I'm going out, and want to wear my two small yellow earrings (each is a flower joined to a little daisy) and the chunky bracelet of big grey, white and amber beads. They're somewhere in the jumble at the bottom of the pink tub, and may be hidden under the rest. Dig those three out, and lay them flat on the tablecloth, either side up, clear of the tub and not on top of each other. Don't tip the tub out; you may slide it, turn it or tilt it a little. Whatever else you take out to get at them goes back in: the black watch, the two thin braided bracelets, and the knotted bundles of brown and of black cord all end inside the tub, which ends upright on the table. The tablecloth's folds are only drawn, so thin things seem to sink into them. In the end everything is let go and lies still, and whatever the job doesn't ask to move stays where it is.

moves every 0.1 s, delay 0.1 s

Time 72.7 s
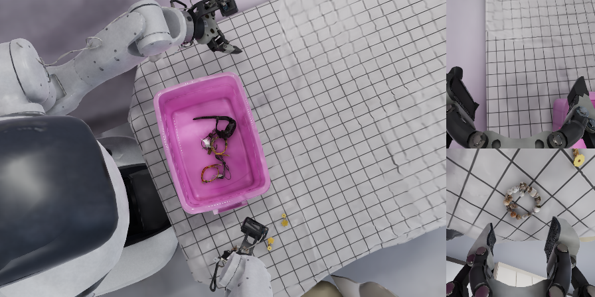C583 R517795205501600502588500453070e511663168 L513749358576559527533501406121e399743313

R503453503
R504471503
R503489502
R499498500
hold
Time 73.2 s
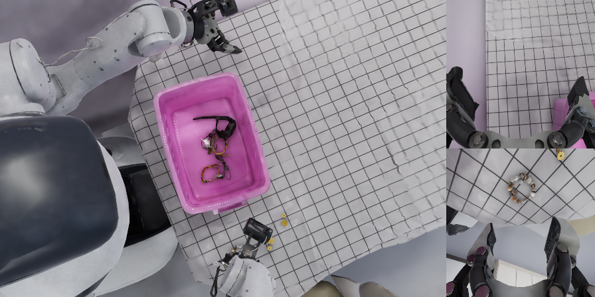C583 R517782206501600503588500453070e506653161 L513749358576559527533501406121e399743313

hold
hold
hold
hold
hold
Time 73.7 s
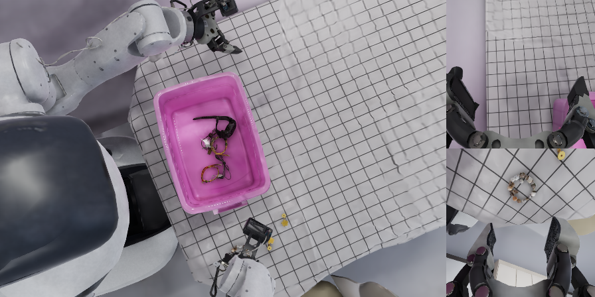C583 R517781206501600503588500453070e506653161 L513749358576559527533501406121e399743313

hold
hold
hold
hold
hold
